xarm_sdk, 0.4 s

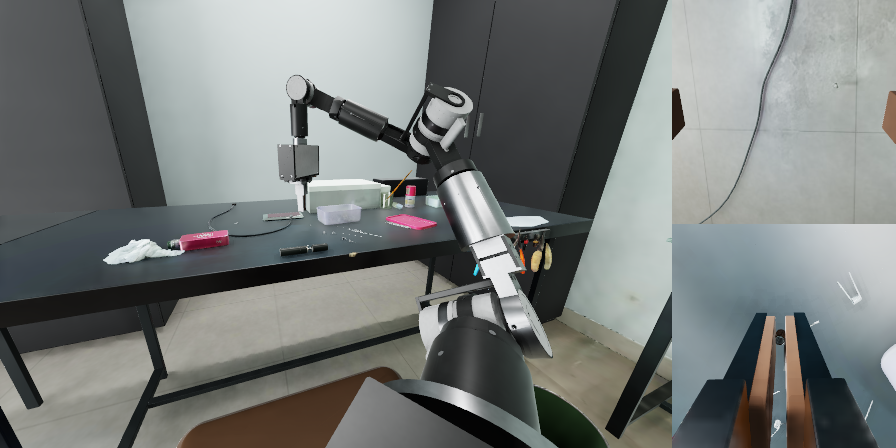R 528 -506 71, 3 -2 -100, 23 -97 2, 3. L 492 470 -85, 28 4 -96, -64 -74 -21, 74. Base. Head -56 17. Camera 96 -35 208, 53 -79 -29, -83 -56 0
right.set_servo_cartesian([527.9, -505.5, 70.5, 178.7, -1.2, 13.4])
right.set_gripper_position(40)
left.set_servo_cartesian([492.4, 470.4, -85.4, -167.4, -10.6, -43.2])
left.set_gripper_position(850)
base.move(0.0, 0.0, 0.0)
head.move(-56.1, 17.2)

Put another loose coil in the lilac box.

right.set_servo_cartesian([492.1, -640.4, 65.4, 173.5, -13.1, -4.4])
right.set_gripper_position(6)
left.set_servo_cartesian([492.4, 470.4, -85.5, -167.4, -10.6, -43.2])
base.move(0.1, 0.0, -0.5)
head.move(-56.0, 17.2)
